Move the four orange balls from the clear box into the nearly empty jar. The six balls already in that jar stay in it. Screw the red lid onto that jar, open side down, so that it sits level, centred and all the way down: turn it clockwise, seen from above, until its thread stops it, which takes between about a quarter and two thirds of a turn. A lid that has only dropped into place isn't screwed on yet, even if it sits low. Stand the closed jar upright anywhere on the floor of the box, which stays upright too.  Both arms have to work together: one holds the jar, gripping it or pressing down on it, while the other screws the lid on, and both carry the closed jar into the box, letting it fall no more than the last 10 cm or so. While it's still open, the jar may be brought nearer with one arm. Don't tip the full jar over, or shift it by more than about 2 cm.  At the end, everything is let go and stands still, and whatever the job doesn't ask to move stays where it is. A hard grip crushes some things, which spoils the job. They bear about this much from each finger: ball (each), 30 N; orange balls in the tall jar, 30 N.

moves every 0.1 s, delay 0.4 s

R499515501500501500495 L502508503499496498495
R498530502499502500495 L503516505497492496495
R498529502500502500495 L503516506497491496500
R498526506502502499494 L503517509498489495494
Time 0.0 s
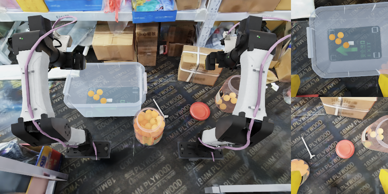C560 R579638366498589546600501502094 L423635365503589546600498498094

R498525510505503499494 L503518512499487494495
R497533509505503499494 L503523513498485493495
R498524509504503499495 L503517511498488494500
R499523511505503499494 L503517512499487494495
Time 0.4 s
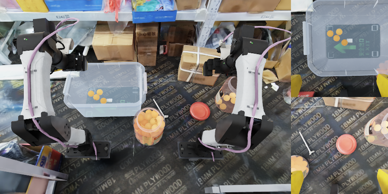C560 R579650365498591541600502501087 L424640365503590543600494505087

R499524513506503499494 L503518512499486494494
R498535510504504499494 L504524512497485493494
R498525509504503499494 L503518511498488495500
R499523511505503499494 L503518512498487495494
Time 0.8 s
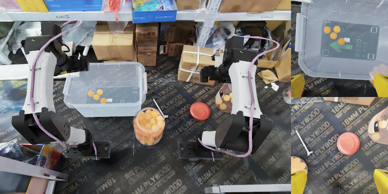C560 R577661365498592540600502499079 L425646368504592539598489517081

R499525513506503499494 L504519512498486494494
R498535511504504499494 L504524512497485493495
R498527510504503499494 L503520510498487495500
R499527512504503499494 L504519511498487494494
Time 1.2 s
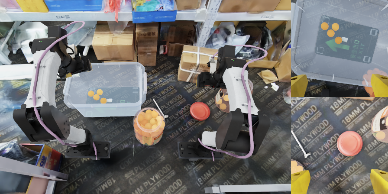C560 R577673366499592539600502497071 L427653370505593536595484528074

R499530514505504499494 L505519512498486494495
R498539512503504500494 L505523512497485493495
R498530510503503500494 L505521510497488494500
R499528513504503499494 L505520509497488494494
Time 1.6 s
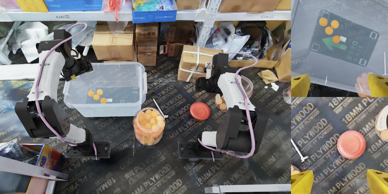C560 R576684366500592539600502494062 L428660373506594533589481541067

R498529515505503499494 L506520511498487493494
R497538513503503499494 L507524511497485492495
R498530510502503499494 L507521509497488493500
R499529512504503499494 L508521509497488492494
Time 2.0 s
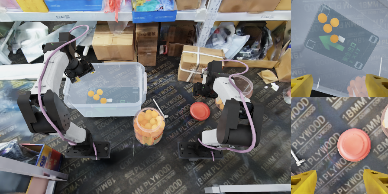C560 R575696367501593537600503492054 L428666375506595530583479552061

R499530515505504499494 L509522510497487492495
R498539513503504500494 L509526510496486491495
R498530510503503500494 L508522508496488493500
R498524512504503499494 L508528508497488492494
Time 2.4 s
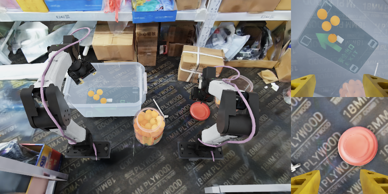C560 R574708368501593536599502490046 L429673378507596527574477563054

R498522514506503499494 L508534509497488492494
R498528512504503499494 L509541509496487492500
R499521507503502499494 L508545509497490493500
R500508508503502499500 L506544508500493495500
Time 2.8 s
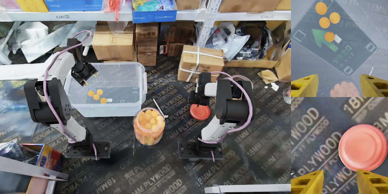C560 R573720368502594534599503487037 L430680381510596525565475572048

R500498509504501499500 L505544507501495496500
R500498507503501499500 L504531507502497497500
R500498505 L504531509502498498500
R500499504 L503531508503499498500
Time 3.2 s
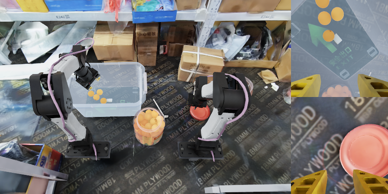C560 R573727369503594535599503486030 L431694382512597521556476579044

R500499503 L503534505
L504533503
L503521504
L503516506
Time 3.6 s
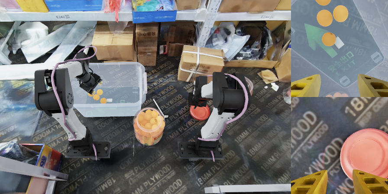C560 R573727371503593537599502485030 L431704383513597522554475580044

L503515504
L503516501
L504516498
L504514498
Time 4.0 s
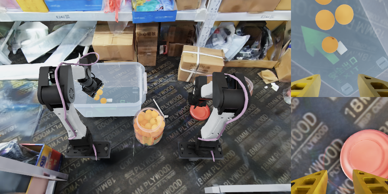C560 R573727371504593537599502485030 L431712383513597523554474580044

L503513498
L504514498
L504514497
L504511497
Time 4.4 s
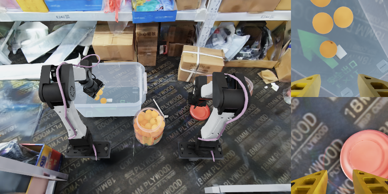C560 R573727371504593537599502485030 L431716384513596524554473580044

L503507497
L504505497
L504504496
L504505496
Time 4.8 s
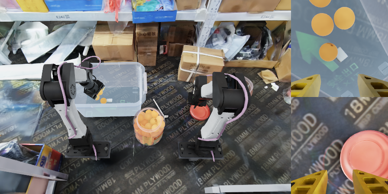C560 R573727371504593537599502485030 L431719384513596524554473580044

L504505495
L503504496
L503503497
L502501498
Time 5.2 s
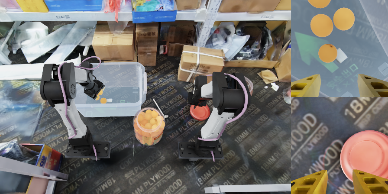C560 R573727371504593537599502485030 L431719384513596524554472580044

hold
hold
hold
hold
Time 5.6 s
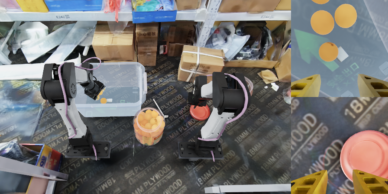C560 R573727371504593537599502485030 L432720384514596523553473580044

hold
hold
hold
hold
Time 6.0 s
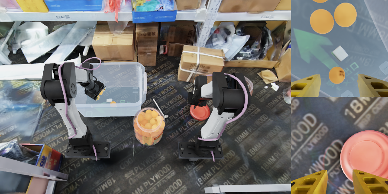C560 R573727371504593537599502485030 L432720384514596523553473580044

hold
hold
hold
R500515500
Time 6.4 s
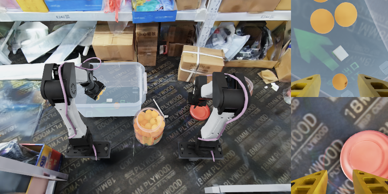C560 R573727371504593537599502485030 L432720383515596523553473580044

R500529500
R501541500
R501543501
R501536504504500500500
R501529506506500500500
R502523508506500500500
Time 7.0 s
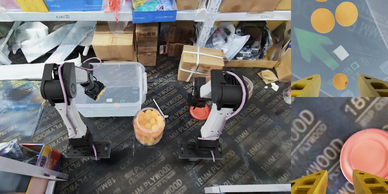C560 R573735370504594534599502485030 L432720383515596522553473580044

R501518507506500500500
R501515505504500500500
R501507506504500500500
R501501506504500500500
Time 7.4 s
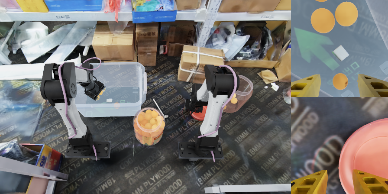C560 R573747370504594534599502485030 L432720383515596522553473580044

R501498504503500500470
R501499502502500500470
R501500500501500500489
hold
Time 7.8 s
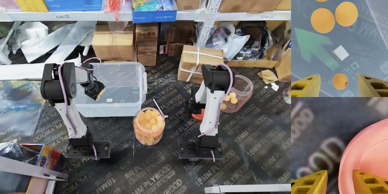C560 R573751371504593536599502485030 L432720383515596522553473580044

hold
R501501498
R501501497
R500501496
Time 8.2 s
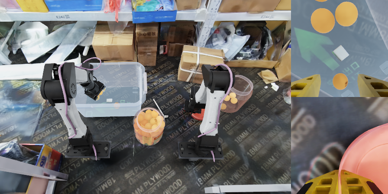C560 R573751372504593537599502485001 L432720383515596522553473580044

R492491500
R485480504
R473479510
R465480519
